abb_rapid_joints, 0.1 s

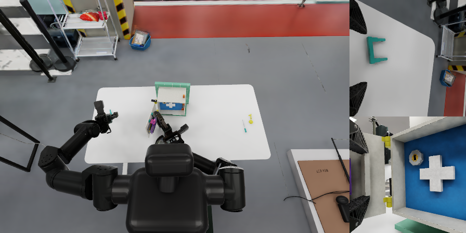R joints -24 -15 66 -84 -121 -27 14, 530 113 119, 84 54 0, 0 1 -100, 70. L joints -37 68 -54 -93 94 20 37, 558 441 63, 68 18 -71, 24 -97 -2, 82. Camera -122 -30 1256, 49 1 -87, 1 -100 -1
T_ROB_R: MoveAbsJ [-24.0,-15.1,66.2,-83.6,-120.8,-26.8,13.9], vmax, fine, tool0;
T_ROB_R: g_MoveTo 70.2;
T_ROB_L: MoveAbsJ [-36.6,67.7,-53.8,-93.1,93.9,19.9,36.9], vmax, fine, tool0;
T_ROB_L: g_MoveTo 81.9;

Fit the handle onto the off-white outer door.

T_ROB_R: g_MoveTo 28.9;
T_ROB_L: MoveAbsJ [-35.6,67.2,-53.5,-92.3,94.8,17.8,38.1], vmax, fine, tool0;
T_ROB_L: g_MoveTo 82.2;
